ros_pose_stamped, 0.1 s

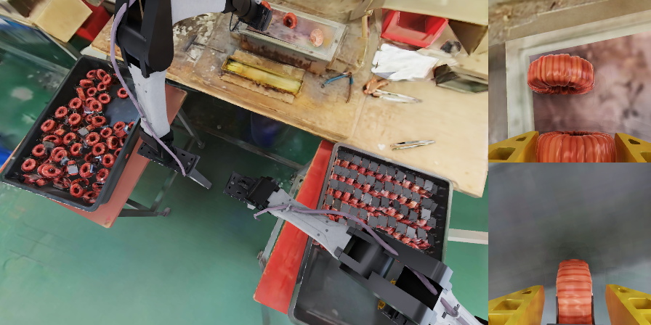R -116 -636 -7, 0 2 -100, -97 24 0, 42. L 543 60 133, 68 -15 -72, -21 -98 0, 50. Camera -77 -168 654, 23 12 -96, 41 -91 -1
right_pose: {position: {x: -0.1164, y: -0.6362, z: -0.0067}, orientation: {x: -0.616, y: 0.788, z: 0.006, w: 0.006}}
right_gripper: {position: 0.0417}
left_pose: {position: {x: 0.5431, y: 0.0603, z: 0.1328}, orientation: {x: 0.922, y: -0.100, z: 0.373, w: 0.040}}
left_gripper: {position: 0.0499}

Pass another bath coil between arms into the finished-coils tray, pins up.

right_pose: {position: {x: -0.1165, y: -0.6376, z: 0.0073}, orientation: {x: -0.615, y: 0.789, z: 0.003, w: 0.005}}
right_gripper: {position: 0.0418}
left_pose: {position: {x: 0.5412, y: 0.0604, z: 0.1315}, orientation: {x: 0.922, y: -0.100, z: 0.372, w: 0.039}}
left_gripper: {position: 0.0075}
